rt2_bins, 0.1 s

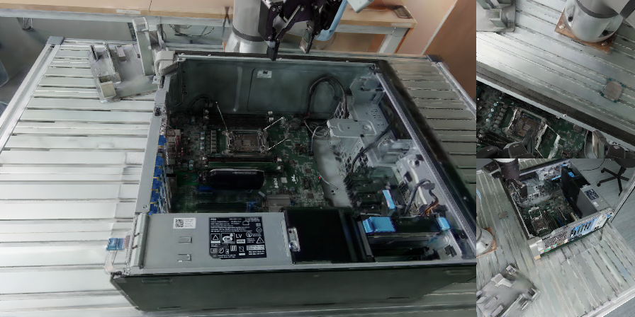R 272 24 201, -5 -3 -100, -38 92 -1, 64. Camera 753 -122 494, -62 10 -78, 6 99 8

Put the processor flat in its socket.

0 124 131 129 129 128 133 58
